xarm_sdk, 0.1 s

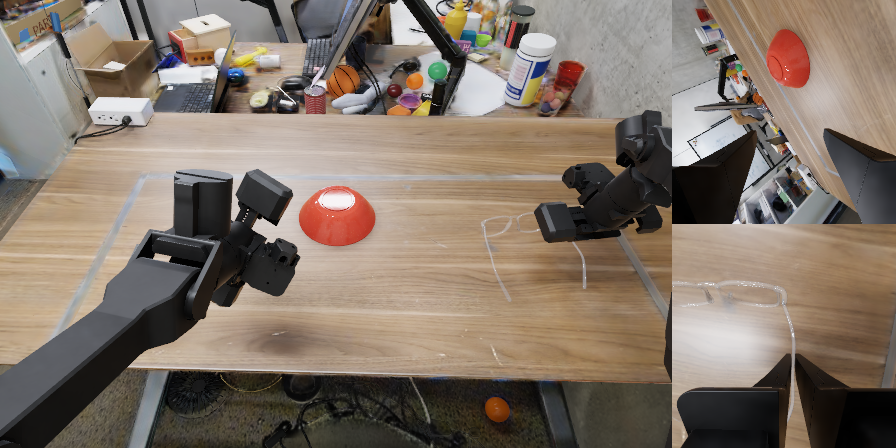R 505 -367 93, 28 4 -96, 14 -99 0, 2. L 434 156 191, 83 -19 -53, -39 49 -78, 61. Camera 21 38 641, 68 1 -73, 1 -100 0
right.set_servo_cartesian([505.1, -366.8, 93.4, -179.7, -16.6, 8.1])
right.set_gripper_position(21)
left.set_servo_cartesian([434.1, 155.7, 190.9, -123.9, 19.4, -115.2])
left.set_gripper_position(606)

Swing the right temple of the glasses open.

right.set_servo_cartesian([506.8, -378.8, 73.5, -178.1, -16.4, 1.5])
right.set_gripper_position(0)
left.set_servo_cartesian([434.0, 155.7, 191.1, -124.0, 19.3, -115.2])
left.set_gripper_position(611)
